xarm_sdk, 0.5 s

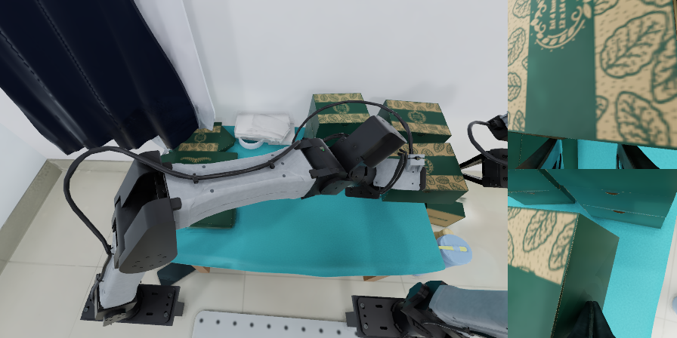R 263 -398 205, 47 37 -80, 19 -93 -32, 0. L 266 -241 184, 39 -69 -61, -85 -1 -53, 36. Camera -22 6 623, 55 5 -83, 5 -100 -3
right.set_servo_cartesian([263.2, -398.3, 205.4, -158.3, -30.1, 0.1])
right.set_gripper_position(0)
left.set_servo_cartesian([266.2, -241.3, 183.9, -139.2, -36.2, -116.4])
left.set_gripper_position(315)

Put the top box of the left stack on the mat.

right.set_servo_cartesian([223.0, -419.7, 129.1, -156.5, -30.1, -0.2])
left.set_servo_cartesian([226.1, -268.7, 122.0, -139.8, -36.3, -117.8])
left.set_gripper_position(310)
